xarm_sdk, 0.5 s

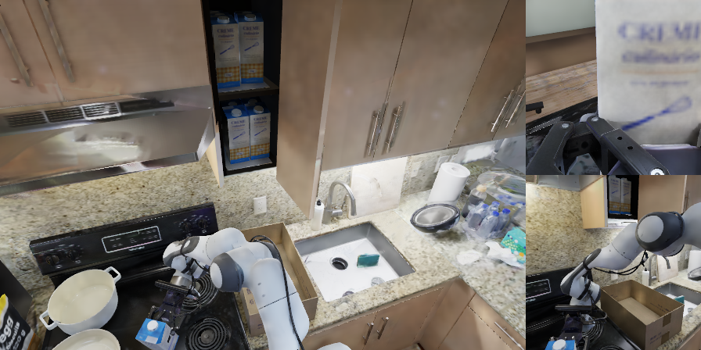R 338 440 108, -89 39 -23, 39 92 3, 68. Camera -253 157 1198, 81 -15 -57, -18 -98 -1
arm.set_servo_cartesian([338.4, 440.0, 108.3, 172.0, -76.4, 164.7])
arm.set_gripper_position(673)

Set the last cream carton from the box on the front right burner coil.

arm.set_servo_cartesian([337.2, 442.9, 93.8, 179.6, -77.1, 157.3])
arm.set_gripper_position(294)
